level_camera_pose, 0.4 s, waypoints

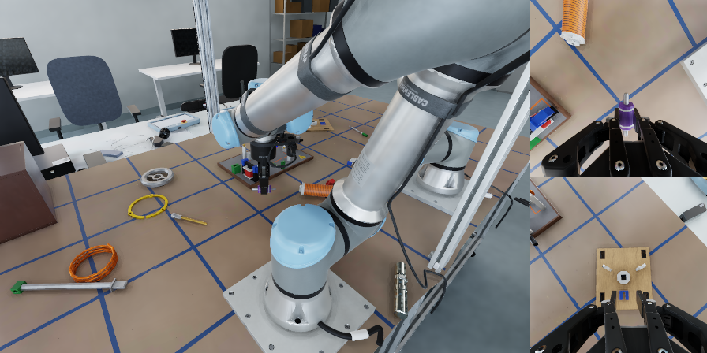R 310 418 1459, -26 97 -1, -3 0 100, 35. L -9 475 672, 0 100 0, 1 0 -100, 24. Camera 579, -1 54 84, 100 1 0
R578604615474597499497500600035 L498619418500600500501500400024

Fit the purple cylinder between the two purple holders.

R578604615474597500498500600035 L491612454510599511526508404000
